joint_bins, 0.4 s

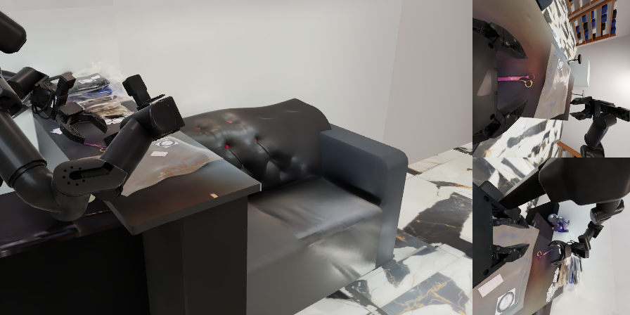R joints -37 -47 32 -115 -29 24 88, 322 -56 449, -40 77 -49, 89 47 0, 42. L joints 64 64 41 -144 50 17 -20, 325 175 374, 50 -71 -49, -82 -58 0, 103. Camera 52 -1306 944, 43 80 -41, 88 -48 0

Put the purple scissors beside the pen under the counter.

128 128 128 128 128 128 128 106 127 131 123 130 126 124 132 156
